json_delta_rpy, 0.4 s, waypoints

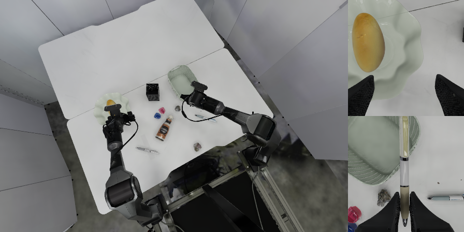R 409 -121 139, 28 -17 -95, -71 -70 -8, 10. L 504 264 111, 49 -11 -86, -21 -98 1, 76. Camera 204 111 924, 21 -12 -97, -43 -90 2

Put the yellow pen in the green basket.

{"right": {"position": {"x": 70.7, "y": -34.8, "z": 2.0}, "rotation": {"roll": -10.2, "pitch": 4.2, "yaw": 31.6}, "grip": 0.00}, "left": {"position": {"x": -91.3, "y": -87.8, "z": -3.7}, "rotation": {"roll": 4.7, "pitch": 15.5, "yaw": -20.4}, "grip": 0.81}}
